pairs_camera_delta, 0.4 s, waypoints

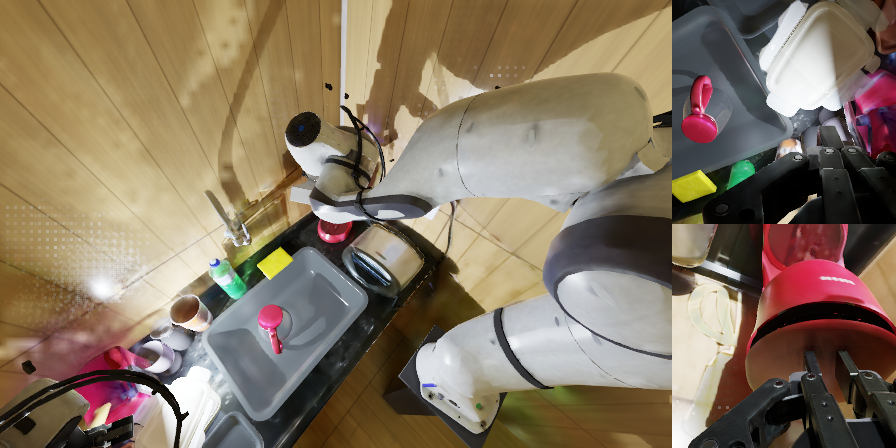R -11 -122 763, 15 14 98, -96 -22 17, 19. L -350 334 395, -7 44 90, -94 28 -21, 0. Camera 921, 0 -61 -79

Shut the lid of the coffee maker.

R: position x=-6 y=+15 z=+23 rotation rx=-0.6 ry=-0.7 rz=+0.0 grip=-1 | L: grip=+1
